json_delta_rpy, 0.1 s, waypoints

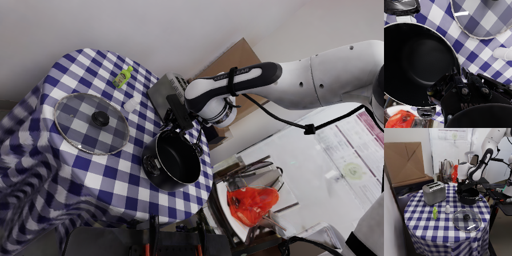R 546 42 89, 1 0 -100, 86 50 0, 23. Camera 69 424 512, 64 -62 -45, -14 -67 73

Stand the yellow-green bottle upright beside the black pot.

{"arm": {"position": {"x": -3.9, "y": -0.8, "z": -1.9}, "rotation": {"roll": 0.1, "pitch": 0.3, "yaw": 0.0}, "grip": 0.57}}
